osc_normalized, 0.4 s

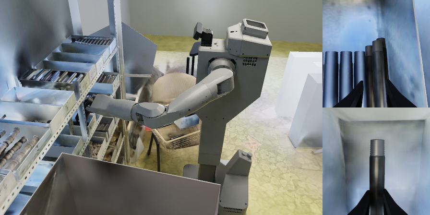R 186 -482 50, 21 16 -96, 59 -81 0, 17. L 828 269 533, 57 -21 -80, -4 -97 23, 29. Camera 140 1575 1577, 11 -82 -56, -99 -14 0

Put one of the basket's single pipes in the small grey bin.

[0.008, 0.001, -0.071, -0.003, -0.002, -0.002, 0.76, 0.000, 0.000, 0.000, 0.000, 0.000, 0.000, 0.36]
